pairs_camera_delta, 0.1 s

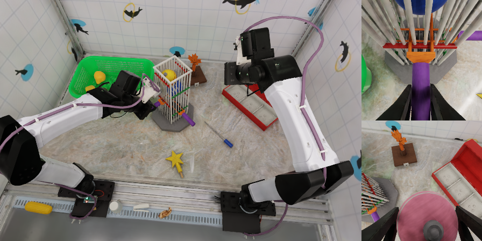R 183 -156 687, -5 -20 98, 100 -6 4, 59. L -113 -54 816, 48 4 87, 64 67 -38, 18. Camera 829, 2 -52 -85

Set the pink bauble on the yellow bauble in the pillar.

R: position x=-58 y=-10 z=-23 rotation rx=-0.6 ry=-7.0 rz=-9.3 grip=-2 | L: position x=+0 y=+0 z=+0 rotation rx=+0.0 ry=+0.0 rz=-0.1 grip=-17
